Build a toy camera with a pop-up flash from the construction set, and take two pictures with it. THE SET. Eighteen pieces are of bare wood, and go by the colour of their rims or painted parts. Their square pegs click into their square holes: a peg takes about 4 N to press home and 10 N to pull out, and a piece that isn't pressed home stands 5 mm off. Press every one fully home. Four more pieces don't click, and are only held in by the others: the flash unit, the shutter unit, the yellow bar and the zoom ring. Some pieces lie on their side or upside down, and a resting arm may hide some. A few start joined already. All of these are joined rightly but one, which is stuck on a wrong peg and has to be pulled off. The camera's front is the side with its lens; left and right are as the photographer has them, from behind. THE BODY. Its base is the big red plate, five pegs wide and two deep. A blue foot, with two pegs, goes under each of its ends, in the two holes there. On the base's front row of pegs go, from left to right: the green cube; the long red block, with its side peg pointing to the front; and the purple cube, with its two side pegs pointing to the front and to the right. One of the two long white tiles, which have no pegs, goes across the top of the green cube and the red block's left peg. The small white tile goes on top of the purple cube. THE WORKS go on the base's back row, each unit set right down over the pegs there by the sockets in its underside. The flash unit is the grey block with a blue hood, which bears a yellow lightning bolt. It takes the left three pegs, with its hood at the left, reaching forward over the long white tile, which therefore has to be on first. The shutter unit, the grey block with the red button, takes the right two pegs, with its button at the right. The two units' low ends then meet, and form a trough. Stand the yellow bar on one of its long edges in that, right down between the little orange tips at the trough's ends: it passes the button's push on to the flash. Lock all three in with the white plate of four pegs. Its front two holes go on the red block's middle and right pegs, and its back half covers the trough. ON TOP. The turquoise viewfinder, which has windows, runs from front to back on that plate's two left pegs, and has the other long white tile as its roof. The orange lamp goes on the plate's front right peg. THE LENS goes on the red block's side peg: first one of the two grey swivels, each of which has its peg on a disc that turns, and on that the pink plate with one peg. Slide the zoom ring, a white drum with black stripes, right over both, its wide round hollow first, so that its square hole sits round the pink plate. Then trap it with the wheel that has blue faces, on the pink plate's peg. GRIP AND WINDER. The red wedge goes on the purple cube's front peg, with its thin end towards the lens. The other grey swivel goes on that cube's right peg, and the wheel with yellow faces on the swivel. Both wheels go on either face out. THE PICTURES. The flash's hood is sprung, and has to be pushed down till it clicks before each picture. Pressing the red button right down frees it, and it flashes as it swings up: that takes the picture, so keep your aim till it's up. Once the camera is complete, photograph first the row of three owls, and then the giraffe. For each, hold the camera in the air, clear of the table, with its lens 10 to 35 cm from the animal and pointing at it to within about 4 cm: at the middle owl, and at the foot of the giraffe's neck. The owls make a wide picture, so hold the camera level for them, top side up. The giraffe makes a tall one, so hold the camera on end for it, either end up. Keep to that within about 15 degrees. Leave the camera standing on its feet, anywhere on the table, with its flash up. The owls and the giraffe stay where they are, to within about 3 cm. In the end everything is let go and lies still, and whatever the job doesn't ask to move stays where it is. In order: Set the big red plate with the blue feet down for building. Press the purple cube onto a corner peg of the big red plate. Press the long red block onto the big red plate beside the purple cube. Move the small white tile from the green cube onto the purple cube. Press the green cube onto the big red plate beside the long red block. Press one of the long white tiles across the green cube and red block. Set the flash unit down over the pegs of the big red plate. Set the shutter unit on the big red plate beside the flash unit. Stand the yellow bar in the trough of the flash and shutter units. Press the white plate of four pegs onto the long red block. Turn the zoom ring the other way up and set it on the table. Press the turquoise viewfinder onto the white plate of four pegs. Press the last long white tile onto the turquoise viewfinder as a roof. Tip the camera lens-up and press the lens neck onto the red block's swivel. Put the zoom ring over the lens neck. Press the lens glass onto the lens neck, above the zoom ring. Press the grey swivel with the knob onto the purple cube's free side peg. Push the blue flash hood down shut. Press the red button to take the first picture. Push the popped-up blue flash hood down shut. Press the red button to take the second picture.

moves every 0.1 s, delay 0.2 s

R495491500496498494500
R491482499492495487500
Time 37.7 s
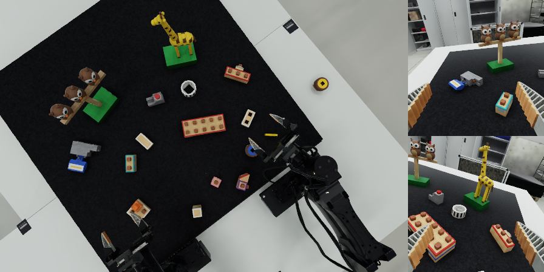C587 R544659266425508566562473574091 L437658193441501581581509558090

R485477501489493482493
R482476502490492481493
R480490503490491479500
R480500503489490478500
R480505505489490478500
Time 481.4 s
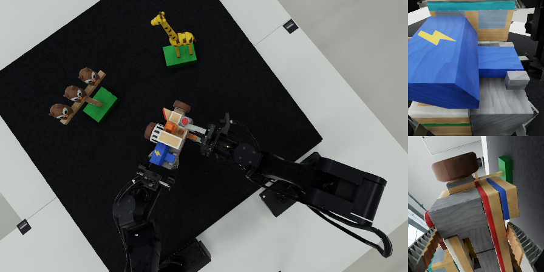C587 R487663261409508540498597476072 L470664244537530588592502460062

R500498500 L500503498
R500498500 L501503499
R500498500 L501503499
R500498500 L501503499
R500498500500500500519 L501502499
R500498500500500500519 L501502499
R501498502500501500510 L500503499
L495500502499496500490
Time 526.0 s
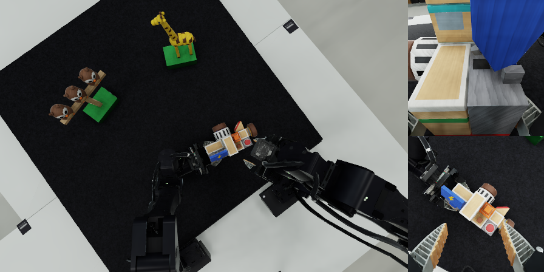C587 R534646248446581525544502590060 L509699245589526538540500408074

L498489511507499501500
L498489510506499501500
L498489510506499501500
L498490509506499501500
L491483504505499501500
L483476499504499501500
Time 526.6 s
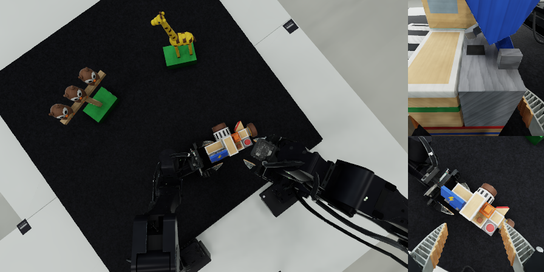C587 R534646248446581525544502590060 L509700245589527538540498408083

L478470494
L473469489
L474474484
L476478480496502499500
L477473480496502498500
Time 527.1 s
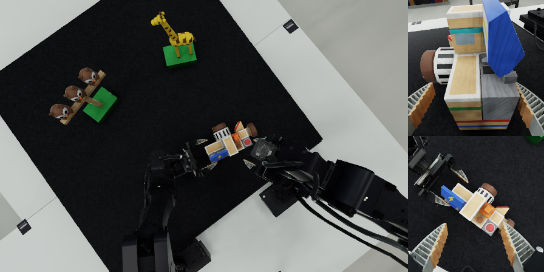C587 R534646248446581525544502590060 L502690246587526541541506409083

L477466481496502498500
L485473484497502498500
L494485487496502498500
L500498487495502497500
L501502490495502497500
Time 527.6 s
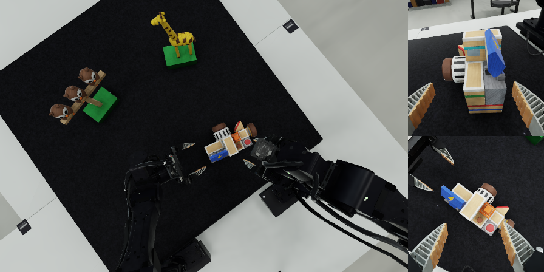C587 R534646248446581525544502590060 L493678242587526542541507409083

L500500493497501498500
L500500495498501498500
L499499497
L499499498
hold
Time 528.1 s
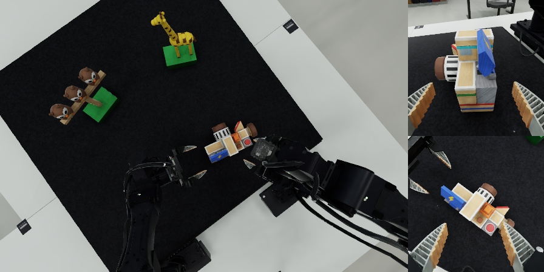C587 R534646248446581525544502590060 L494679240588526539540503408083

hold
hold
hold
hold
hold
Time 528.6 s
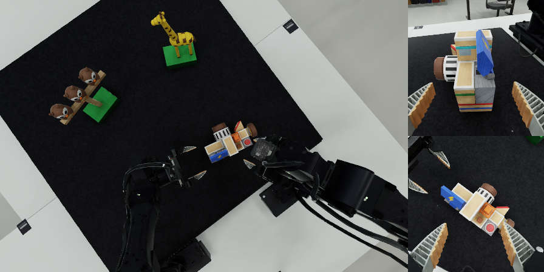C587 R534646248446581525544502590060 L494678239589525539539502408083

hold
hold
hold
hold
hold
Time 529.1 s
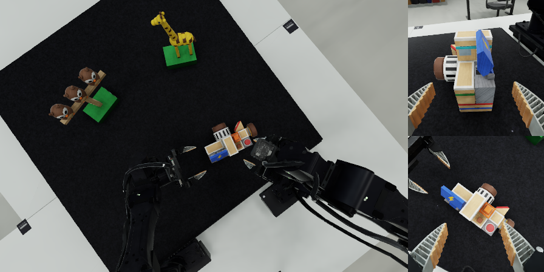C587 R534646248446581525544502590060 L494678239589525539539502408083

hold
hold
hold
hold
hold
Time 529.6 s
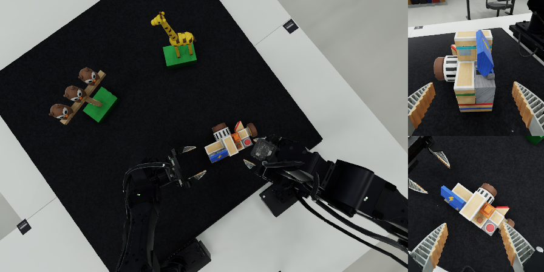C587 R534646248446581525544502590060 L494678239589525539539502408083

done
